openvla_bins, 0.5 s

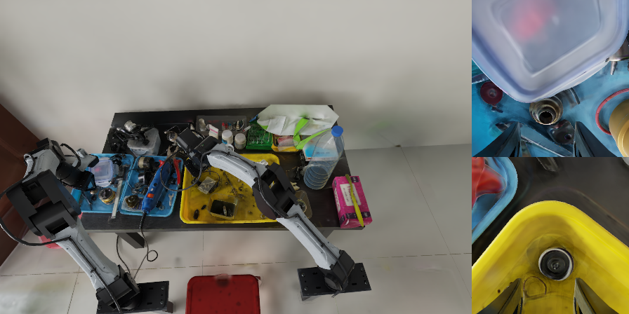R -147 37 1030, -24 23 94, 76 -55 33, 37. L -551 108 1000, 8 43 90, 96 21 -18, 39. Camera 925, -3 -55 -84

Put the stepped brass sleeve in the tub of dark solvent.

129 127 141 129 128 128 94 127 139 147 129 128 128 103
